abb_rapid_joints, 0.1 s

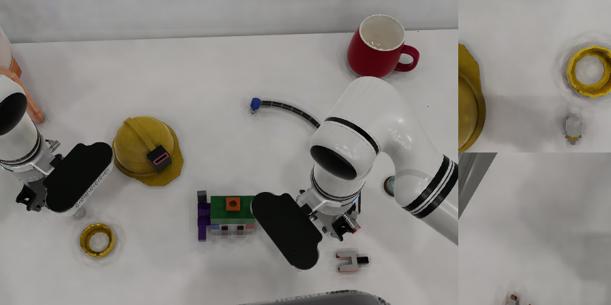R joints 43 116 -112 -80 28 100 288, 311 -148 48, 6 -10 -99, 88 47 0, 18. L joints -63 -86 156 54 -82 -60 92, 406 257 48, 9 11 -99, -75 66 0, 31. Camera 98 21 775, 43 -5 -90, -12 -99 0
T_ROB_R: MoveAbsJ [42.6,116.2,-112.2,-80.3,27.9,100.5,288.5], vmax, fine, tool0;
T_ROB_R: g_MoveTo 17.9;
T_ROB_L: MoveAbsJ [-63.3,-85.6,156.2,54.3,-82.4,-59.7,92.4], vmax, fine, tool0;
T_ROB_L: g_MoveTo 30.9;

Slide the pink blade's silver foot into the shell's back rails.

T_ROB_R: MoveAbsJ [42.9,115.1,-114.4,-78.8,29.3,98.2,289.3], vmax, fine, tool0;
T_ROB_R: g_MoveTo 4.5;
T_ROB_L: MoveAbsJ [-63.1,-85.6,155.8,54.3,-82.0,-59.9,92.4], vmax, fine, tool0;
T_ROB_L: g_MoveTo 30.4;
